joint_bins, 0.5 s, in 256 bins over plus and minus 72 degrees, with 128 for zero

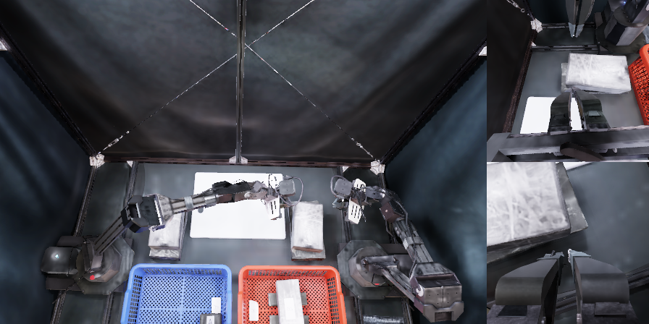R joints -85 -33 55 30 59 -80, 202 -355 137, 16 46 -88, 95 -31 1, 0. L joints 22 41 -28 -22 31 29, 208 -185 130, 7 -75 -66, -100 -9 0, 0. Camera -211 -1 1255, 46 -2 -89, 1 -100 3

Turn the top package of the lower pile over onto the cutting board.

137 141 138 137 104 120 0 126 141 118 135 130 121 3
